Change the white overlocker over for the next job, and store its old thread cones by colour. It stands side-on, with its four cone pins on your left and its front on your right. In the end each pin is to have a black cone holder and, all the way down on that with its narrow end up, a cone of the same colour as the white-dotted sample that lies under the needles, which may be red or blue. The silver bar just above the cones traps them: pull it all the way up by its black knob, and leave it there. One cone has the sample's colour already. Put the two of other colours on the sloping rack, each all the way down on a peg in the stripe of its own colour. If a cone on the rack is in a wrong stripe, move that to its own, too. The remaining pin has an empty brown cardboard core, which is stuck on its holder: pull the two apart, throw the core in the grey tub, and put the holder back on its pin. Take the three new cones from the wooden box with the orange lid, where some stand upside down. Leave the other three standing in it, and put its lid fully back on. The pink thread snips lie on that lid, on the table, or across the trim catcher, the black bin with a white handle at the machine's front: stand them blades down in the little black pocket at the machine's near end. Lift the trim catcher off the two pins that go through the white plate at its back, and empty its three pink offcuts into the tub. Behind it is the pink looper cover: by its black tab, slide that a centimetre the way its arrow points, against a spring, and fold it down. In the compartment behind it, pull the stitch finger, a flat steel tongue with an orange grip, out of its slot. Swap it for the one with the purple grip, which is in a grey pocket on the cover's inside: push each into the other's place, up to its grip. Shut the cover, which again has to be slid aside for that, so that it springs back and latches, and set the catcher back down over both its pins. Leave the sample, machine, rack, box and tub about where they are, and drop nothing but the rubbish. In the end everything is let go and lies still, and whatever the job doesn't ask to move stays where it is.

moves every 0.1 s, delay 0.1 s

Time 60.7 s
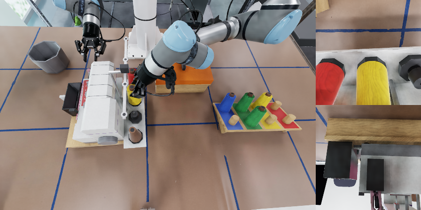C566 R427624361506525404600504508045 L478625324450586498504500400049

L500441499
L501442500
L503447500
L524462500498500500490
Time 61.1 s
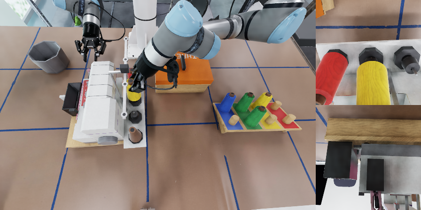C566 R427624361506525404600504508045 L479614324450586498504500400049

L545475499
L568487499496500500490
L587496498495500500490
L597500498494500500490
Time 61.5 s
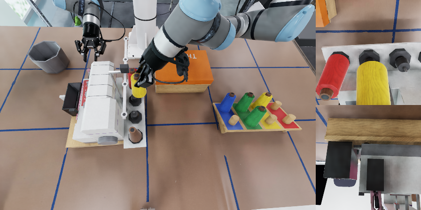C566 R427624361506525404600504508045 L488606323450586497504498400049

L603501499494500500490
L605502499494500500490
L607502499494500500490
L607503499494500500490
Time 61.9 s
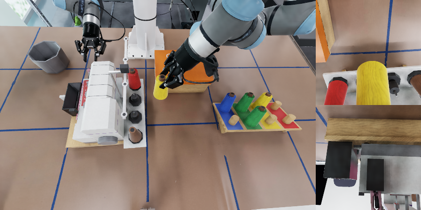C566 R427624361506525404600504508045 L512607323450586492504493400049

L607503499494500500490
L607503500494500499490
L607503500494500499490
L608502500494500499490
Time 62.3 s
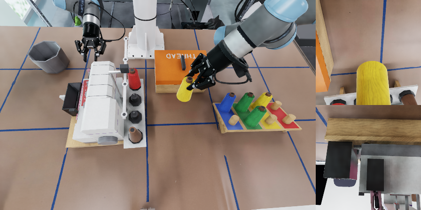C566 R427624361506525404600504508045 L537608322450586488504489401049

L608502500494500500490
L608502499493500500490
L607503499493500500490
L608504499494500500490
